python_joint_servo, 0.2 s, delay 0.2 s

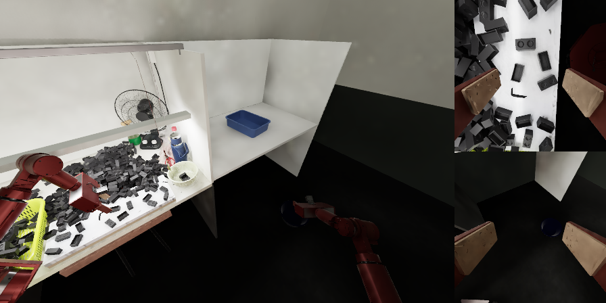R joints 118 -77 -86 -77 19 52 -10, 592 -396 -26, 76 2 -65, 3 -100 0, 74. L joints 32 59 -65 -75 -54 104 37, 512 512 95, 16 -22 -96, -81 -58 0, 74. Base. Head 0 38. Camera 124 -1 677, 79 -1 -61, 0 -100 0
right.servo_j([2.058, -1.339, -1.506, -1.350, 0.324, 0.906, -0.173])
right.gripper.move(0.074)
left.servo_j([0.553, 1.025, -1.138, -1.313, -0.943, 1.807, 0.647])
left.gripper.move(0.074)
base.move(0.000, 0.000, 0.000)
head.move(0.000, 0.656)

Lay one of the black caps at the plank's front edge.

base.move(0.001, 0.000, -0.003)
